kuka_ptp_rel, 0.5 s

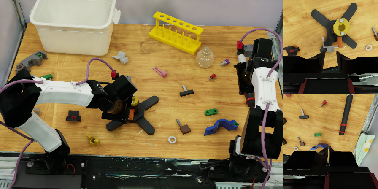R joints -11 59 50 -48 -11 -17, 239 -327 156, 56 9 -82, 17 -99 1, 0. L joints -59 71 38 -28 -23 -40, 174 102 72, 56 -18 -81, -23 -97 5, 42. Camera -668 0 1199, 64 2 -77, 3 -100 0

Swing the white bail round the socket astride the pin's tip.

L: PTP_REL {A1 0.39, A2 1.41, A3 -1.28, A4 2.80, A5 0.20, A6 0.42}
L: GRIP(42.2)
